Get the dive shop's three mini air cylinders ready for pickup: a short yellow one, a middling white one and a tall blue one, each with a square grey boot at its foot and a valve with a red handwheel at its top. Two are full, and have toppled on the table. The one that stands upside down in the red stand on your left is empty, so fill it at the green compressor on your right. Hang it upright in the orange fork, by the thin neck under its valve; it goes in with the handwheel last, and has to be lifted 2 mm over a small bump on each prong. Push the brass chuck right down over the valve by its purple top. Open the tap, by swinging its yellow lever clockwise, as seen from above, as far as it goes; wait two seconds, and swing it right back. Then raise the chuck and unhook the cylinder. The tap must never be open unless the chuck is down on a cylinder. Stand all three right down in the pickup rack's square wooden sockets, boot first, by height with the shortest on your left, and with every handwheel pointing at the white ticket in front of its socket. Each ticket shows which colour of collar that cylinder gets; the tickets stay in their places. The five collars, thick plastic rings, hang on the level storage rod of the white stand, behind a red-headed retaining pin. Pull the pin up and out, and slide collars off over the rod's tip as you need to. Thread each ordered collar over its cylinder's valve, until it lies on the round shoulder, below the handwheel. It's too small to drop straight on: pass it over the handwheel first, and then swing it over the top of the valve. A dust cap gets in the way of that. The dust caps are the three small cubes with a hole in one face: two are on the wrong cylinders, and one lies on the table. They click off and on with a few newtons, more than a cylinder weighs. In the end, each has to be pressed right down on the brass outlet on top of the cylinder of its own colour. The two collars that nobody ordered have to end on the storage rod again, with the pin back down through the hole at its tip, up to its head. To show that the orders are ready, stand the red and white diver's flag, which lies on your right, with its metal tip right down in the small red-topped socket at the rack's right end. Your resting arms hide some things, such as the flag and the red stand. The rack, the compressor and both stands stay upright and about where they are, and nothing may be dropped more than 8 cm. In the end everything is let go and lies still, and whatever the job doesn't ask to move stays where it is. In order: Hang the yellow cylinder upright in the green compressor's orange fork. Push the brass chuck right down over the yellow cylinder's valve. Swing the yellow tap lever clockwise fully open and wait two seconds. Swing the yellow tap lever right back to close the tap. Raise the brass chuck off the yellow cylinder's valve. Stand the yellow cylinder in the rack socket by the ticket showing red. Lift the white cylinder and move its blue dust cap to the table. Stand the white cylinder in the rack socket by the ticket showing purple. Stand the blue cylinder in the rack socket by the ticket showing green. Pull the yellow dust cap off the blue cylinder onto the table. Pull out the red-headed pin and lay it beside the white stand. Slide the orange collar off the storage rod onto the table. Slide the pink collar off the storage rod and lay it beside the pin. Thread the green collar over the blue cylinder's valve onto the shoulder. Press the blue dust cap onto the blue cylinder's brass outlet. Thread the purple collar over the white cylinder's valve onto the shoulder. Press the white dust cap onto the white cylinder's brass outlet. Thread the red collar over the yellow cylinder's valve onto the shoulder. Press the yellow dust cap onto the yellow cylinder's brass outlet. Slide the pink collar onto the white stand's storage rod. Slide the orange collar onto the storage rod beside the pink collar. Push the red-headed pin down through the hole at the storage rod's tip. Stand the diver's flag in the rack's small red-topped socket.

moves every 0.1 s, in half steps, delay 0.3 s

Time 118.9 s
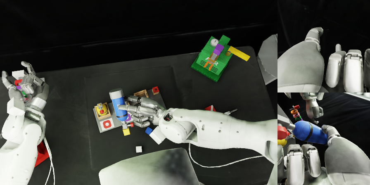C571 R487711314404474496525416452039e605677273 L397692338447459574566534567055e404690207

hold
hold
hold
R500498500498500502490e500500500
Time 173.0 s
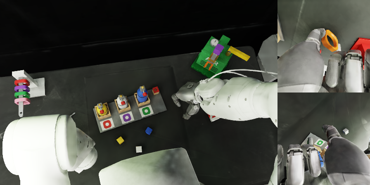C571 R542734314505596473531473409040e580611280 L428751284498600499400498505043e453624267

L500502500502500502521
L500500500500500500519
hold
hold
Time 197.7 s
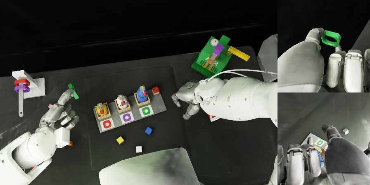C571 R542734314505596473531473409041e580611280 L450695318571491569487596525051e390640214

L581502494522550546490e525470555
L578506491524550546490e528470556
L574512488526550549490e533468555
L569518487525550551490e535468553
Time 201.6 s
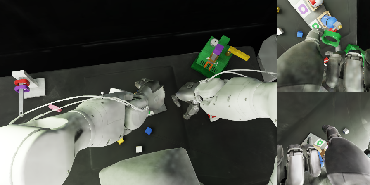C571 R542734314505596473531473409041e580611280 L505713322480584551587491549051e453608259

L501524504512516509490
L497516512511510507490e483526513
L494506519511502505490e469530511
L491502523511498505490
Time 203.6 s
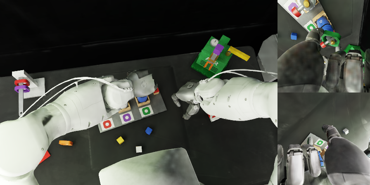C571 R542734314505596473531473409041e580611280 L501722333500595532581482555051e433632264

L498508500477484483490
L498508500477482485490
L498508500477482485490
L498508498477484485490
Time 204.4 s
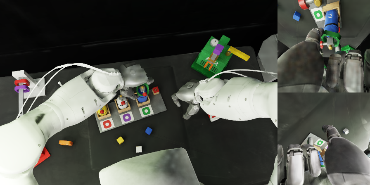C571 R542734314505596473531473409041e580611280 L500725333519598502562486577051e430641264

L500504500487490493490
L498506500479486491490
L498506500483490494490
L500504498493494496490
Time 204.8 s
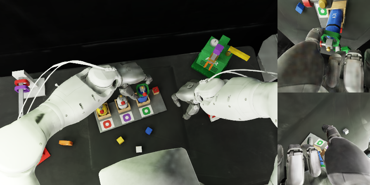C571 R542734314505596473531473409041e580611280 L500726333526596492553493584051e430644265

L502504498
L500506502497498497490
L500506502497496497490
L500508500496496499490
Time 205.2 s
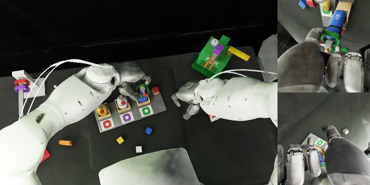C571 R542734314505596473531473409041e580611280 L500727333530594486548498588051e430647265

L500506500496498499490
L502504500496498499490
L500502500
hold
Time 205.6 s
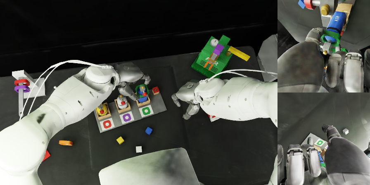C571 R542734314505596473531473409041e580611280 L500728333531594484547500588051e430648265

hold
hold
L500500500500500500521
L500500500500500500521
L500500500500500500518
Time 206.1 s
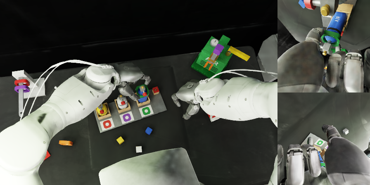C571 R542734314505596473531473409041e580611280 L500729333531594483546501589051e431648265

hold
hold
hold
hold
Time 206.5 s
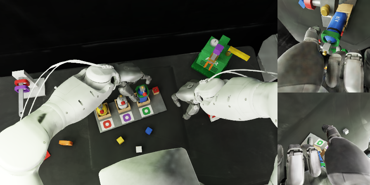C571 R542734314505596473531473409041e580611280 L500729333531594483546501589066e431648265

L498492502
L495482503
L493476505
L493476505
L493478505
L493478505
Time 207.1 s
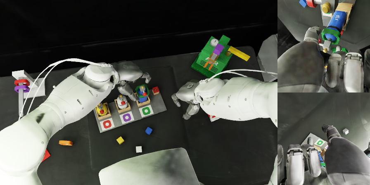C571 R542734314505596473531473409041e580611280 L499726333531594483546501589066e430646265

L496486501
L498496500
hold
hold
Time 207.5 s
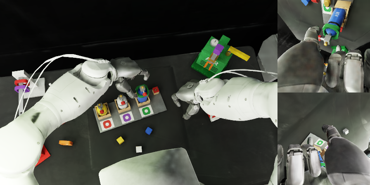C571 R542734314505596473531473409041e580612280 L498722334531594483546501589066e429644264

hold
R488508499502492502500e497508505
R452524495508472512500e487530520
R410542482511450525500e480554532
R386552460509438535500e475574537
R385548439508436539500e474580533
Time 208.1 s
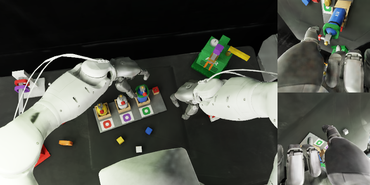C571 R537736314504597476541477412041e578616282 L498722334531594483546501589066e429644264

R406536436505444534500e478570524
R443522454501464523500e487546513
R478510481500486510500e495520505
R497502495
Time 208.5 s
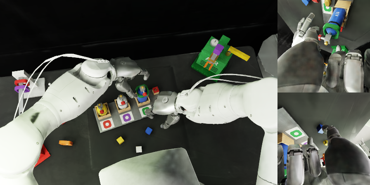C571 R513746302486597479581499441041e574629288 L498722334531594483546501589066e429644264

hold
hold
hold
hold
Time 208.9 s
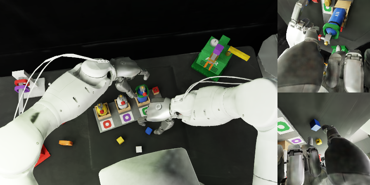C571 R511747300485596479583501444041e573633289 L498722334531594483546501589066e429644264

R498510500
R497520497
R495522495500498498500
R495522495
R495524495
R495522495
R497514497
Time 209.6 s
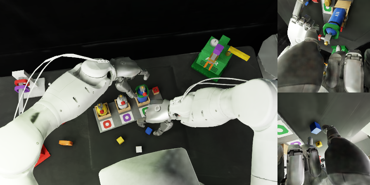C571 R510752299485597479584501445041e571636290 L498722334531594483546501589066e429644264

R498510500
R498510500
R498506498502500500460
R498502500502500500460
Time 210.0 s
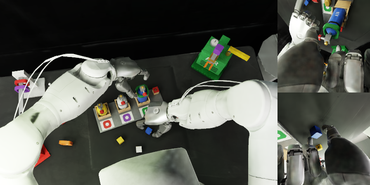C571 R510755299486597479584500445041e570638291 L498722334531594483546501589066e429644264

R500500500500500500484
R500500500500500500484
R500500500500500500484
R500492500
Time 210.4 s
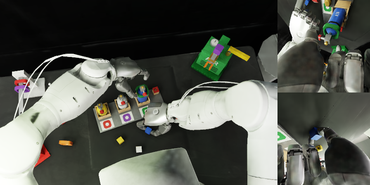C571 R509756299485597480584501445018e569639291 L498722334531594483546501589066e429644264

R500484500
R500480500
R500478500
R500478500
R500480500
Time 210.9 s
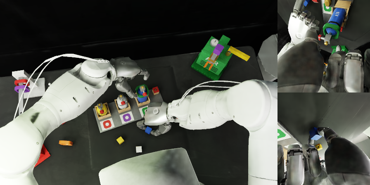C571 R509753298485597480584501445018e570637290 L498722334531594483546501589066e429644264

R500480500
R498478500
R498488500
hold
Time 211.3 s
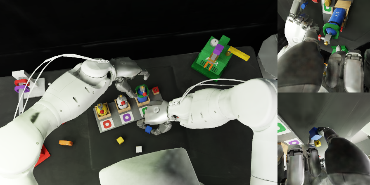C571 R509748298485597480584501445018e571633290 L498722334531594483546501589066e429644264

hold
hold
L429488543508486510500e487484493
L263448625527454535500e459450474
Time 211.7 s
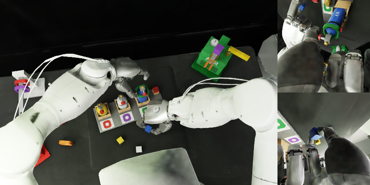C571 R509747299485597480584501445018e571632289 L498722334531594483546501589066e427643263

L308452598522462528500e466460478
L272420584524456530500e464456469
L253408576524454532500e464454467
L358440538515474516500e480474479
L479492503
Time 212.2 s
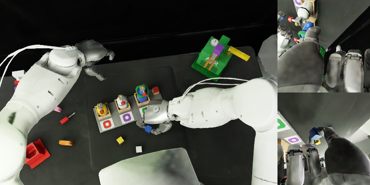C571 R509747298485597480584501445018e571632289 L454711355511599505519493598066e422636259

hold
hold
hold
R493484513500510502490e505490497
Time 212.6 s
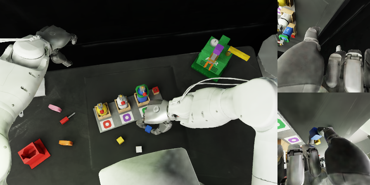C571 R509747298485597480584501445018e572631289 L436703359503599512508487599066e419632256

R477444546503534505490e515464489
R466400576507560506490e526434477
R471374582505574507490e534420467
R485372566501572506490e536422459
R499394541497558503490e532436460
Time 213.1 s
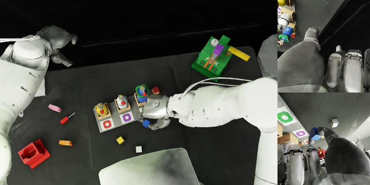C571 R505735307478597486567504426018e574624286 L436703359503599513509487599066e419632256

R504434519498534502490e521460472
R501476506500512500490e508486490
hold
hold
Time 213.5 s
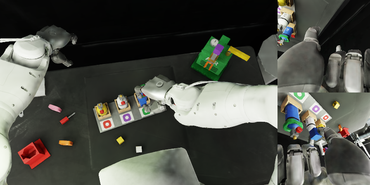C571 R503714317471596496531505405018e580612280 L436703359503599513509487599066e419632256

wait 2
R499500533500518498490e493506505
R496498589499552496490e472514514
R496498591498556498490e466516515
R498500538498524500490e484508509
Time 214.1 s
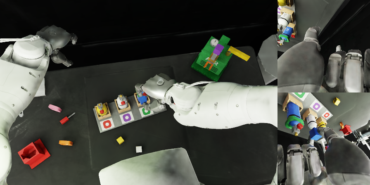C571 R503713320472596498524505403018e580611280 L436703359503599513509487599066e419632256

R499500506
hold
hold
hold
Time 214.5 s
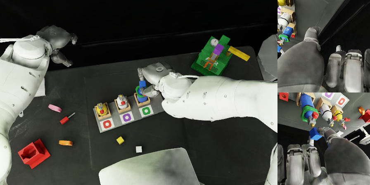C571 R503713331473596503500504400018e576613282 L436703359503599513509487599066e419632256

R502506500
R502510500
R502510500500498500490
R500508502e478492497
R500508502e474488496
R500506500
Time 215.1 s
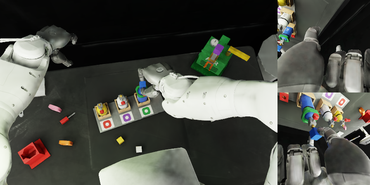C571 R503715331473596503501503400018e575613282 L436703359503599513509487599066e419632256

R500506500500498498490
R500506500
R500506500
R500508500
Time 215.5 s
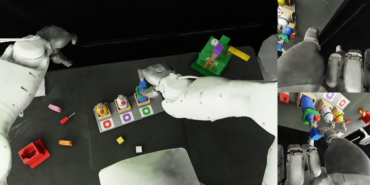C571 R503716332474596503502504400018e572613282 L436703359503599513509487599066e419632256

R500506500e482494498
R500504500e480492498
R500506500
R500508500
